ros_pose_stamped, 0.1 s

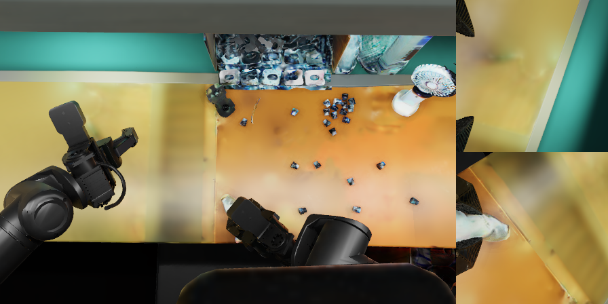R 195 20 40, 33 40 -86, 77 -64 0, 31. L 357 329 114, 48 21 -85, 39 -92 0, 95. Camera 165 42 988, 19 0 -98, 1 -100 0
right_pose: {position: {x: 0.1954, y: 0.0198, z: 0.0402}, orientation: {x: -0.871, y: -0.411, z: -0.243, w: 0.113}}
right_gripper: {position: 0.0306}
left_pose: {position: {x: 0.3571, y: 0.3287, z: 0.1139}, orientation: {x: -0.943, y: -0.194, z: -0.264, w: 0.055}}
left_gripper: {position: 0.0946}

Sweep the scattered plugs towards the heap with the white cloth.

right_pose: {position: {x: 0.1983, y: 0.0238, z: 0.0436}, orientation: {x: -0.870, y: -0.410, z: -0.246, w: 0.117}}
right_gripper: {position: 0.0000}
left_pose: {position: {x: 0.3570, y: 0.3287, z: 0.1139}, orientation: {x: -0.943, y: -0.194, z: -0.265, w: 0.055}}
left_gripper: {position: 0.0945}
